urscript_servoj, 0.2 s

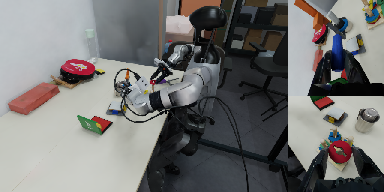R joints -28 -67 25 -51 93 47 -28, 236 -52 123, 53 58 -62, 73 -68 0, 44. L joints -65 107 -87 2 -28 -51 -16, 295 194 193, 59 -71 -38, -59 -6 -81, 20. Camera -16 792 627, 28 -77 -57, -94 -35 0
servoj([-0.4966, -1.1755, 0.4324, -0.8886, 1.6209, 0.8186, -0.4842]) # right
rq_move(119) # right
servoj([-1.1347, 1.8746, -1.5180, 0.0411, -0.4882, -0.8858, -0.2787]) # left
rq_move(193) # left

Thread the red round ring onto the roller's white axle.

servoj([-0.5050, -1.1738, 0.4300, -0.8888, 1.6370, 0.8205, -0.4987]) # right
rq_move(178) # right
rq_move(231) # left
